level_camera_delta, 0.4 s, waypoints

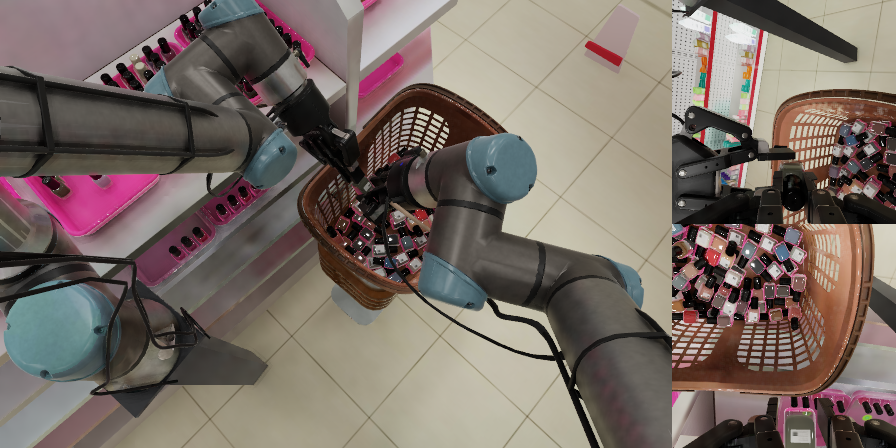R 56 676 313, -40 86 31, -60 0 -80, 36. L 23 651 334, 56 71 -43, -57 70 42, 19. Camera 750, -1 94 35, 100 1 0

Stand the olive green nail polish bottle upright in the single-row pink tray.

R520458485500500500501 L412439545500500499481
